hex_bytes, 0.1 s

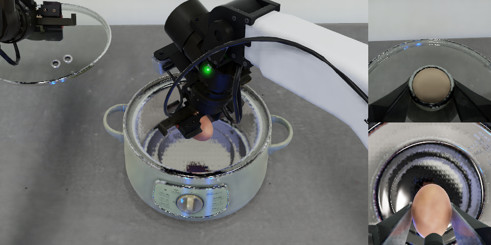R 23 493 457, -15 95 26, 80 -4 60, 42. L -252 401 620, 2 53 85, 100 1 -3, 46. Camera 617, 0 73 69, 100 0 0

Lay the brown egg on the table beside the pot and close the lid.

8527067237A88B77639A8800800800800800800FFF
